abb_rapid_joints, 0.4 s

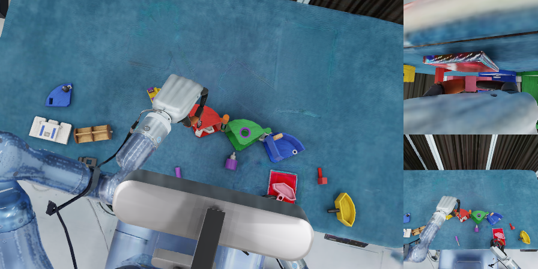R joints 10 -103 -8 -58 -117 82 -91, 278 -219 36, 85 -32 -43, 33 94 -4, 14, tips 4 103 105, -8 118 132, -13 79 74, -29 85 66, -47 88 59. L joints -91 -58 -7 -125 -5 64 29, 420 51 263, -9 -49 -87, 98 -21 2, 23, tips -3 103 111, 15 126 134, 23 76 92, 36 81 76, 55 87 71. Camera 216 -5 1103, 18 4 -98, 23 -97 0
T_ROB_R: MoveAbsJ [9.7,-103.1,-7.8,-57.9,-117.2,82.0,-90.8], vmax, fine, tool0;
T_ROB_R: g_MoveTo 14.2;
T_ROB_R: Set_thumb [3.6,103.3,105.2];
T_ROB_R: Set_index [-7.8,117.8,131.8];
T_ROB_R: Set_middle [-12.9,78.7,73.8];
T_ROB_R: Set_ring [-28.9,84.6,65.7];
T_ROB_R: Set_little [-46.6,87.7,58.9];
T_ROB_L: MoveAbsJ [-90.8,-57.7,-7.0,-125.5,-5.1,64.3,28.5], vmax, fine, tool0;
T_ROB_L: g_MoveTo 23.0;
T_ROB_L: Set_thumb [-2.5,102.7,110.8];
T_ROB_L: Set_index [14.5,126.3,133.9];
T_ROB_L: Set_middle [22.8,76.0,91.5];
T_ROB_L: Set_ring [36.4,81.4,75.5];
T_ROB_L: Set_little [54.8,87.2,71.4];

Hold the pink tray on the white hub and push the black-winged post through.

T_ROB_R: MoveAbsJ [13.2,-98.6,-5.5,-74.2,-114.9,74.3,-99.8], vmax, fine, tool0;
T_ROB_R: g_MoveTo 0.0;
T_ROB_R: Set_thumb [3.6,103.3,105.3];
T_ROB_R: Set_index [-7.8,117.5,131.7];
T_ROB_R: Set_little [-46.6,87.7,58.8];
T_ROB_L: g_MoveTo 0.0;
T_ROB_L: Set_thumb [-2.4,102.4,111.4];
T_ROB_L: Set_index [14.5,125.9,133.8];
